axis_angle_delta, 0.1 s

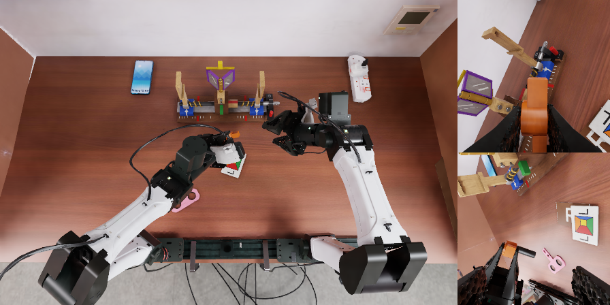R 318 -116 235, 30 70 -64, -37 -53 -76, 62. L 320 8 199, 70 -58 -42, -68 -35 -65, 18. Camera 38 5 903, 31 0 -95, 0 -100 0

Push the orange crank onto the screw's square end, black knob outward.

right position: -0.1 2.7 0.5; rotation: 0.39 0.87 -0.30 13.7
left position: 0.2 0.4 -1.1; rotation: 0.25 0.53 0.81 1.8; gripper: 0.0
